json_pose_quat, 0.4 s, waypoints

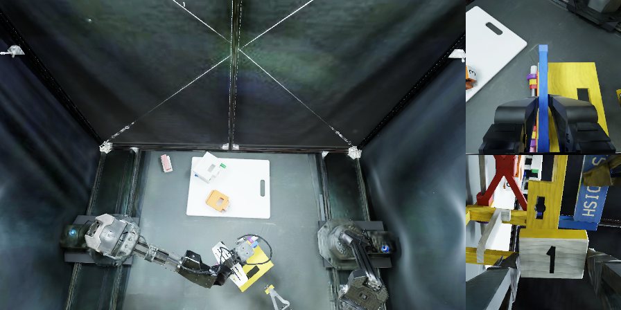R -182 -157 114, 78 62 -9, 2 12 99, 42. L -66 -46 157, 38 -48 -79, -78 -63 0, 10. Camera -177 10 1254, 42 -2 -91, 2 -100 3
{"right": {"position": [-0.182, -0.157, 0.114], "rotation": [0.317, 0.293, 0.679, 0.594], "gripper": 0.042}, "left": {"position": [-0.066, -0.046, 0.157], "rotation": [0.143, 0.852, -0.408, 0.294], "gripper": 0.010}}

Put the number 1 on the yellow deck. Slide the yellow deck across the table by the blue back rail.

{"right": {"position": [-0.174, -0.137, 0.105], "rotation": [0.306, 0.300, 0.653, 0.625], "gripper": 0.000}, "left": {"position": [-0.067, -0.046, 0.157], "rotation": [0.146, 0.854, -0.406, 0.291], "gripper": 0.000}}
